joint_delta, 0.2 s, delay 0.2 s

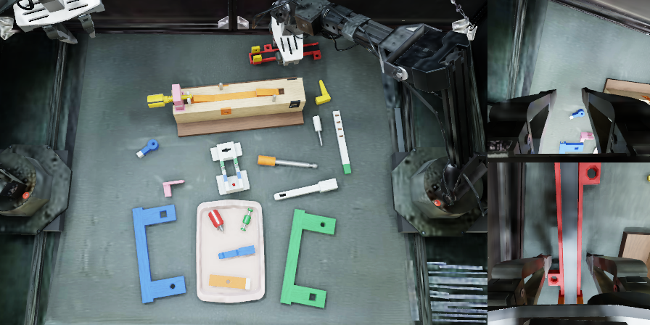R joints -47 36 -10 1 63 124, 357 -118 19, 1 1 -100, -99 -17 -1, 42. L joints 58 -9 14 0 79 -48, 274 298 228, 9 -5 -99, 27 -96 8, 29. Camera -180 -17 993, 25 -1 -97, 1 -100 1

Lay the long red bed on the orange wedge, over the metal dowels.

R499495503500502499458 L500500500500500500501
